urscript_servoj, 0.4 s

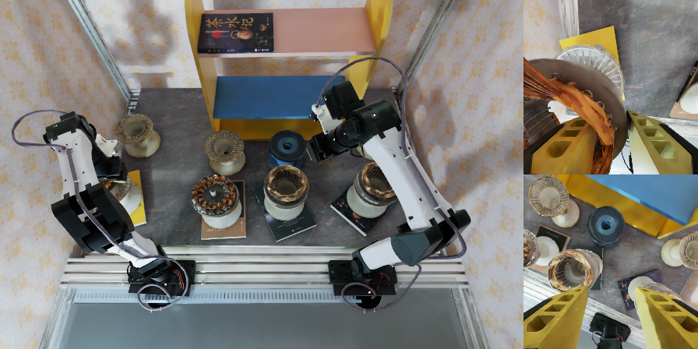R joints 26 82 97 -82 1 0, 272 -174 282, 35 16 -92, 43 -90 0, 56. L joints 34 88 81 -80 1 24, 234 440 173, 3 2 -100, 13 -99 -1, 33. Camera -177 -13 949, 48 1 -87, 0 -100 -1
servoj([0.4490, 1.4370, 1.7001, -1.4295, 0.0186, 0.0028]) # right
rq_move(101) # right
servoj([0.5882, 1.5407, 1.4090, -1.4027, 0.0110, 0.4150]) # left
rq_move(165) # left

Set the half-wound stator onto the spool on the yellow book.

servoj([0.5975, 1.5371, 1.3564, -1.2824, 0.0783, 0.4319]) # left
rq_move(255) # left
